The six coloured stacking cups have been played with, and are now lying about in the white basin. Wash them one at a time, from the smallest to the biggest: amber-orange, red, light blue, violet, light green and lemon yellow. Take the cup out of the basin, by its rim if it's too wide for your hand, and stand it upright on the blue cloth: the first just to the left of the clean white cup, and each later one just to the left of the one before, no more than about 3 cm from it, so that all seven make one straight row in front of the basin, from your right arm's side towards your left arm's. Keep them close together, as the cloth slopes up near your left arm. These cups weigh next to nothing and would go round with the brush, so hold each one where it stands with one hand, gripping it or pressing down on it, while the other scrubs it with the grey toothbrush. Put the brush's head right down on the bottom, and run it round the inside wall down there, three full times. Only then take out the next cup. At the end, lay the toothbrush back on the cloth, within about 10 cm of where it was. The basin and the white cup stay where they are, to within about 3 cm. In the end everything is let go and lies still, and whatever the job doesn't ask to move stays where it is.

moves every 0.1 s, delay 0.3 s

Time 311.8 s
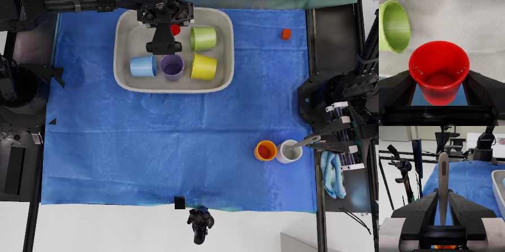C578 R568664277401501485485500599011 L488697372509596528401510497052

L554480438486487467490
L549483436482487469490
L545486433479488471490
L540490429476488473490
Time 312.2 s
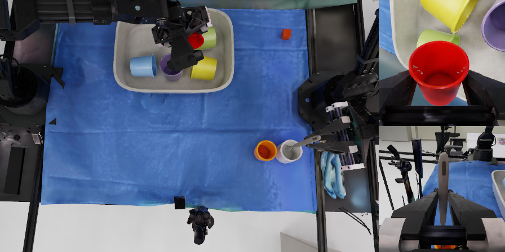C578 R568664277401501485485500599011 L506691356538590523412543477052

L537495428474489476490
L533501426471490479490
L530507426469490481490
L524516427468490485490
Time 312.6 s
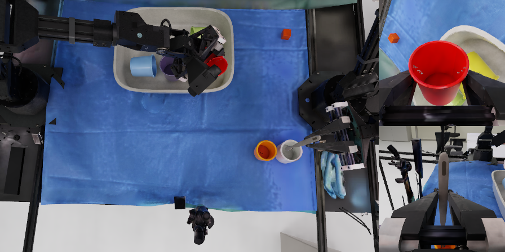C578 R568664277401501485485500599011 L521688333563577511437559449052

L520522426468491488490
L517521425466492489490
L516517425464492489490
L516522432466494490490
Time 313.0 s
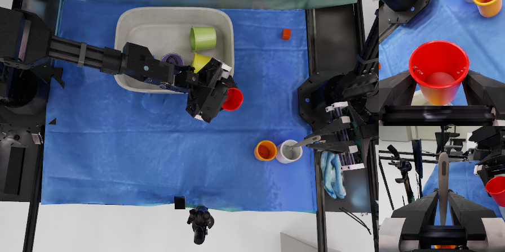C578 R568664277401501485485500599011 L531692308578563495459545421052

L516528438471497490490
R490501500500501500491 L516531462484500492490
R480503500500503500491 L514530480493501494490
R462506503500507500491 L511519492498501496490
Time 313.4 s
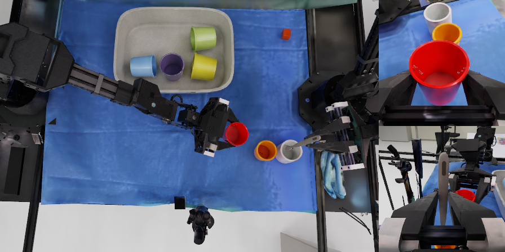C578 R568664277401501485485500599011 L535702284585550481473509404052

R452508503500509500491 L509510496499500497490
R446509503500510500491 L507499496499500497490
R445508500500509500491 L506493497500500497490
R454504498499507500491 L506491497500501496490
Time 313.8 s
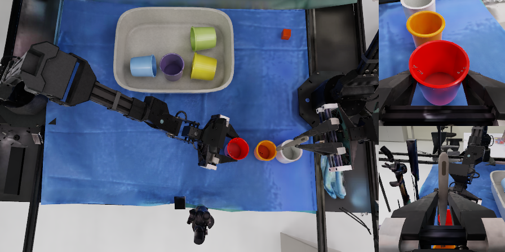C578 R560666277401501490490499600011 L538714278586545477473501404052

R463502499499505500491 L505491497500501496490
R480499497 L504492497500501497490
R491497498 L504492497
R497496498497501501491 L504493498
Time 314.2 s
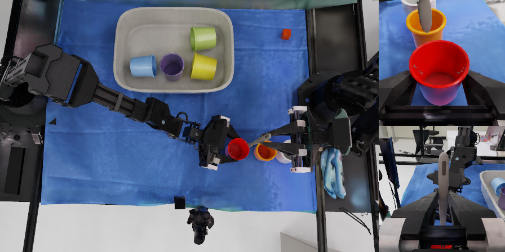C578 R542670279400502502502497600011 L539716278586545477474501403052

R498495499497501501491 L502495498
R498495499497501501491 L501497499
R499496500 L500498499
R499497501
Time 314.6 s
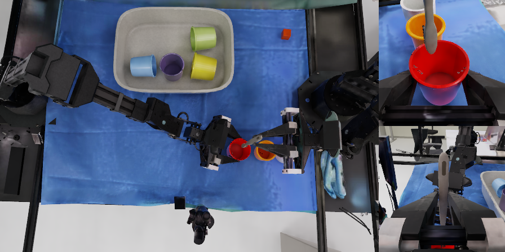C578 R539670278400502502502497600011 L540714277587543477473501404052

R499498500
hold
hold
hold
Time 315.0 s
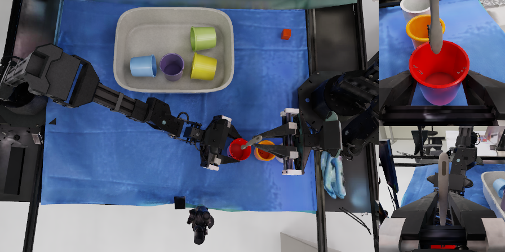C578 R539669278400502503503499600011 L540714277587543476473502404052

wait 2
L502502500499499499490
L503507499498499498490
R503507500 L504511500
R507514499 L504514501499500498490
R508529498 L503513500
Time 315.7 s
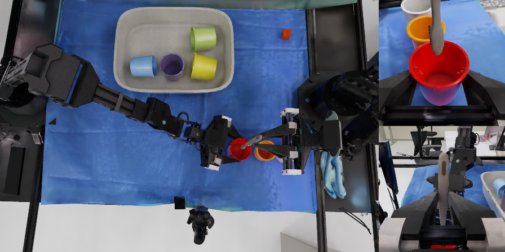C578 R539669278400502503503500600011 L540714277588541477474501403052

R509540498503498500491 L502510500499500499490
R507547500504498500491 L501508501
R505548501504499500491 L500506501
R504540502504499499491 L500504501
